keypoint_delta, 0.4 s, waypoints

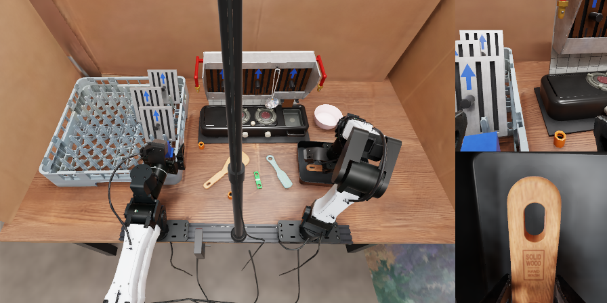R 362 823 423, -2 100 1, 6 -1 100, 26. L -198 685 441, 19 8 98, 98 -2 -19, 88. Camera 880, 0 86 52, 100 1 0

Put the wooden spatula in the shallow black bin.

R502528497495498517492500466 L500500500
